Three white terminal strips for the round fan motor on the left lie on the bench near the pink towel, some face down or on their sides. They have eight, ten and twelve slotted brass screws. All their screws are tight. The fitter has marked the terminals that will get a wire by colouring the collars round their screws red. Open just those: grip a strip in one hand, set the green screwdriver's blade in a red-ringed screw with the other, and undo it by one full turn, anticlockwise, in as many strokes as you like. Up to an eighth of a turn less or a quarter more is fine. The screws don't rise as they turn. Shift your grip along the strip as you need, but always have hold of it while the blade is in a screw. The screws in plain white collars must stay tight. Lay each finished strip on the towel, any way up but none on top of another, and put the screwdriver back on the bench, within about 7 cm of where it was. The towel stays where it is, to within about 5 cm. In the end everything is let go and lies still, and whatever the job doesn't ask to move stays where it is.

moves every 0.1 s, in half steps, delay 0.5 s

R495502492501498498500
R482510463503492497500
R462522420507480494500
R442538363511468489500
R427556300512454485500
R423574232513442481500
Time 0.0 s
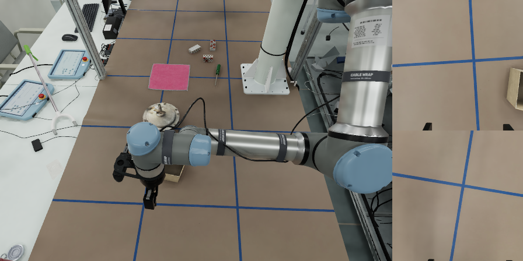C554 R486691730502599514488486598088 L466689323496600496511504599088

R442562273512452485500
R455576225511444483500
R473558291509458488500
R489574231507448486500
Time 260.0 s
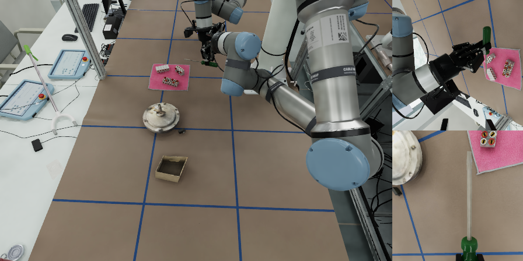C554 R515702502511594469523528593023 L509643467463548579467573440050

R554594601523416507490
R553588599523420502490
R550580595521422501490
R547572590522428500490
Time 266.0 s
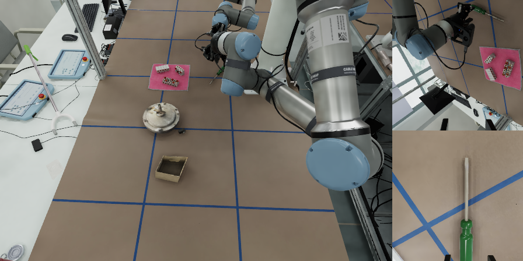C554 R537735545511598518416500554050 L509643467463548579467573440050

hold
hold
hold
hold
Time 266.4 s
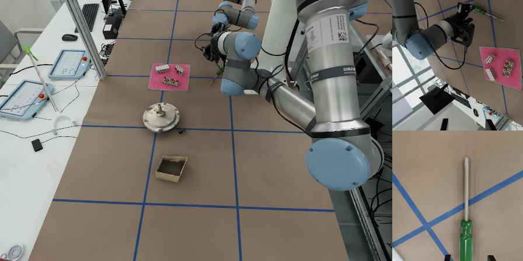C554 R537735545511598518416500554050 L509643467463548579467573440050

hold
hold
hold
hold
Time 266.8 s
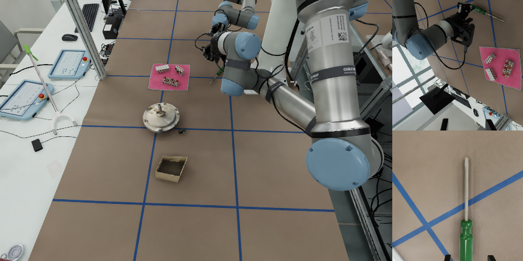C554 R537735545511598518416500554050 L509643467463548579467573440050

done
